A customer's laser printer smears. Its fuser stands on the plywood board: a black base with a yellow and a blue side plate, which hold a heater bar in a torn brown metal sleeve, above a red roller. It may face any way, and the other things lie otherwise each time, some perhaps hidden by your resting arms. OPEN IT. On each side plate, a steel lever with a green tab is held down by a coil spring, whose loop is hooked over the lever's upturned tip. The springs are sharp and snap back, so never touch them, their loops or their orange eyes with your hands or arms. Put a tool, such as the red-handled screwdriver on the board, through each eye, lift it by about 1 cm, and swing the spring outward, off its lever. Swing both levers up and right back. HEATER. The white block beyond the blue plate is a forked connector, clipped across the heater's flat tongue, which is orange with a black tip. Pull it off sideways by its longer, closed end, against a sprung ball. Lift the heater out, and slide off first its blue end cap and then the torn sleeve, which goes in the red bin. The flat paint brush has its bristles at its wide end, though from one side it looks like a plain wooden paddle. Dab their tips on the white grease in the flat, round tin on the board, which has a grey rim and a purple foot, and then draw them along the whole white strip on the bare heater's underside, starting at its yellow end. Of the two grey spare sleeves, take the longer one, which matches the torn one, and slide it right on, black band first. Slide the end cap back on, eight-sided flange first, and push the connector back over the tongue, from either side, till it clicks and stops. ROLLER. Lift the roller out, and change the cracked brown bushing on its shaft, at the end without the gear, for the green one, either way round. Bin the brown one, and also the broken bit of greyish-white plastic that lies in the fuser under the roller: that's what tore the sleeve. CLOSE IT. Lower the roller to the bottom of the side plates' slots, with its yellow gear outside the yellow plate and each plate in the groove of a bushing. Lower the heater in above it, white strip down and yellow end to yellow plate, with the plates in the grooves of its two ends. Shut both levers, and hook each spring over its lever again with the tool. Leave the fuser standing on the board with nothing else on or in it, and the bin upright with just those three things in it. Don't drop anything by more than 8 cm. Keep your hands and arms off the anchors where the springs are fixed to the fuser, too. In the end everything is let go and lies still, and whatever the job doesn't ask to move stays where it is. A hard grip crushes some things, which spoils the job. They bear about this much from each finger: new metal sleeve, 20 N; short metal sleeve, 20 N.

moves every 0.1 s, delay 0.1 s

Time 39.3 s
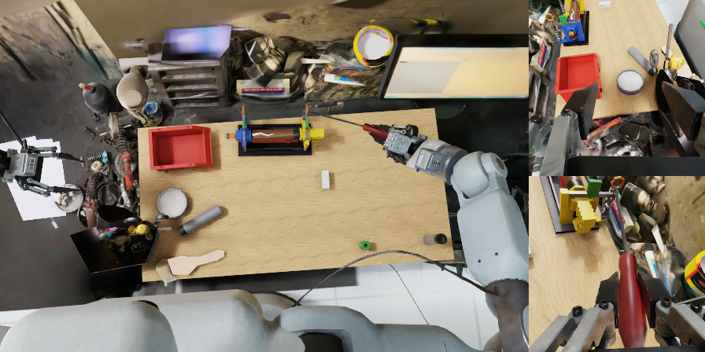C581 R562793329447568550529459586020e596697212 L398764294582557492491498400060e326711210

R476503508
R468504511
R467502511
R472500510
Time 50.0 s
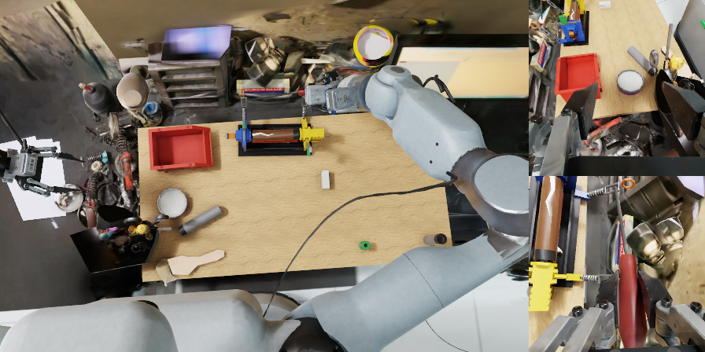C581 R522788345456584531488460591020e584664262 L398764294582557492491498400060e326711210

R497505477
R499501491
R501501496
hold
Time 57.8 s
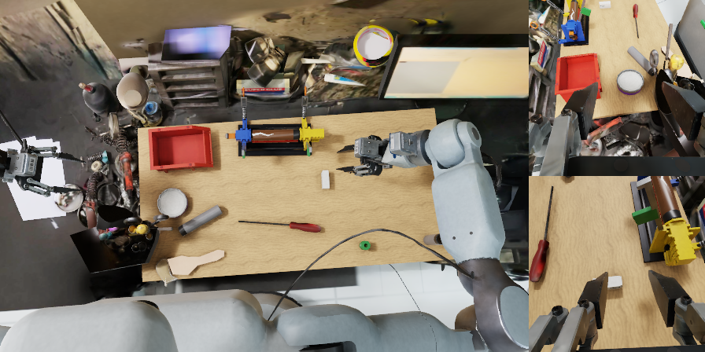C581 R542795314440580502503499600041e590713224 L398764294582557492491498400060e326711210

R491499547500496493500
R486509537500498494500
R488514517499499496500e494498524
R489511507e501490513
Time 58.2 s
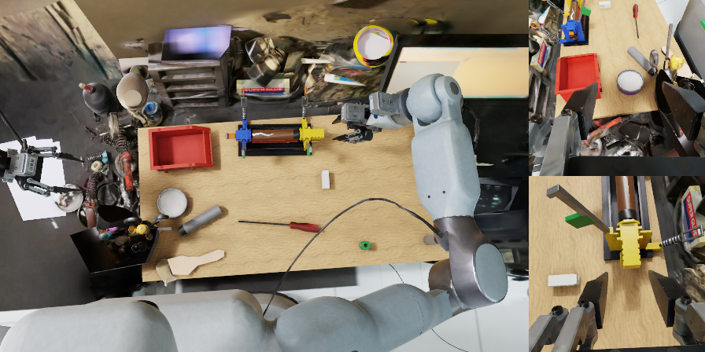C581 R536798329447585500498499600041e584719239 L398764294582557492491498400060e326711210

R500508501
hold
R500498501
R500498501
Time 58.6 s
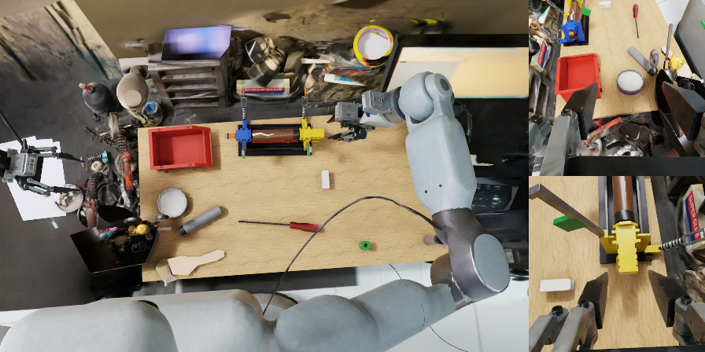C581 R536800329448585499498500600041e584718242 L398764294582557492491498400060e326711210

R500498501
R499498501
R499498501
R500498501
R500498501
R500498501
R500498501
R500498501
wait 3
R495507500
R490516500
R484524499
R483528497e494506507
R487522497e497501507
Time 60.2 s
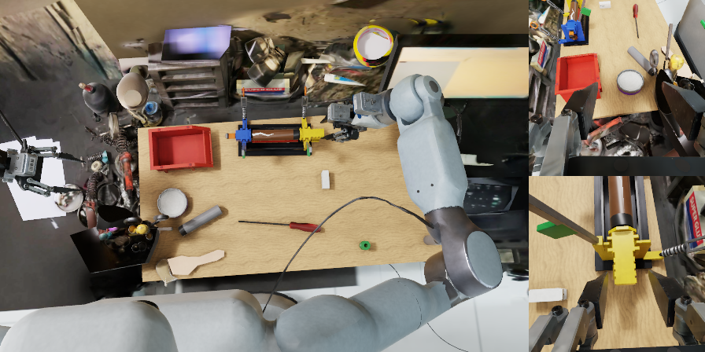C581 R531808329448585500499499600041e582720243 L398764294582557492491498400060e326711210

R493514498499499500500
R497506500500499500460
R499503500500500500460
R500502500500500500473
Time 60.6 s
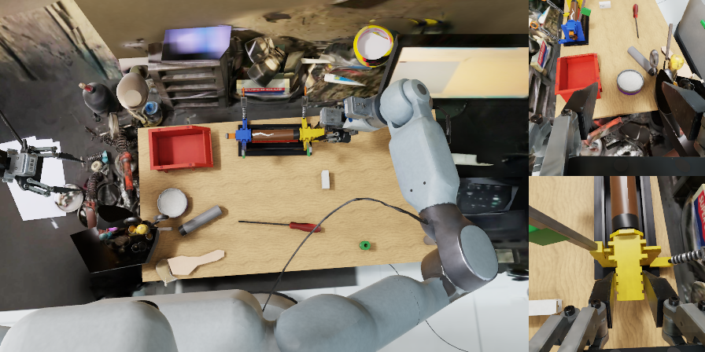C581 R529811329448585499498500600023e581721244 L398764294582557492491498400060e326711210

R500501500500500500479
R500501500500500500478
R500502500500500500478
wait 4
R500494500 L507500503
R500488500 L514500506
R500478500 L530497516501502501500e504506522
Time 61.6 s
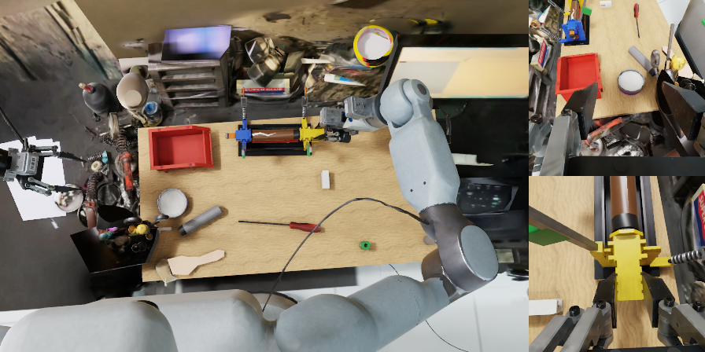C581 R529810329448585499498500600023e582719244 L400764295582557492491498400060e327713213

R500472501 L542495523501504503500e507511536
R499468500e512479498 L552491529502506504500
R497465500501501500490e513477497 L557489533502507504500
R495455493501505499490 L558486534502507504495
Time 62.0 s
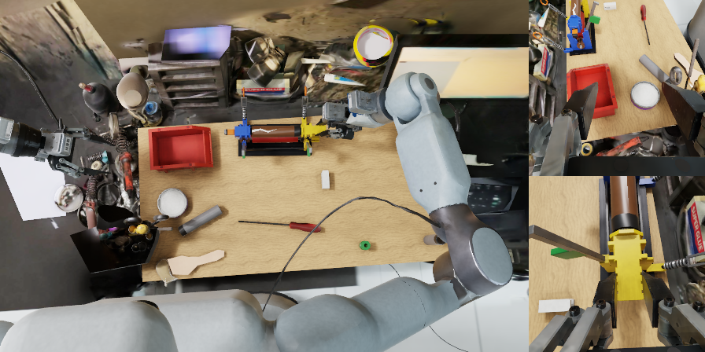C581 R529799329447585499499500600023e586713242 L416763305578562488486499401060e332718226

R489446485501509500490 L556487535502506504495e525501562
R484449475501512500490 L556489534501506503494e526492562
R480458466501513500490 L555493534501507504500
R479479462500512500490 L556498531501507505500
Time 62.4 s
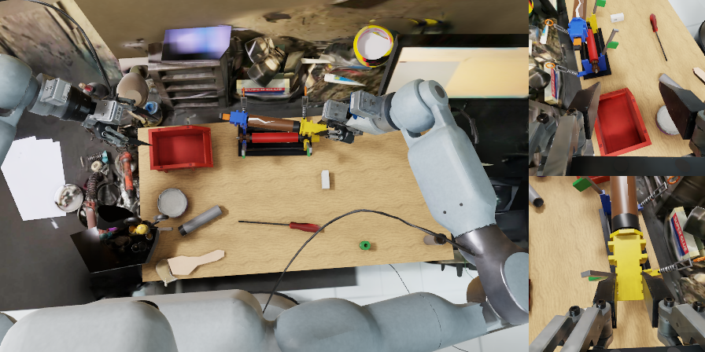C581 R525778321448585511520500598023e594697231 L443758320572567482476500403054e346721253

R480495465500511499490 L556501527501507505500
R485500472499506499490 L547510517500505504500e530486539
R489496480499502500490 L539516508500503503500e520485527
R495496492 L521518502
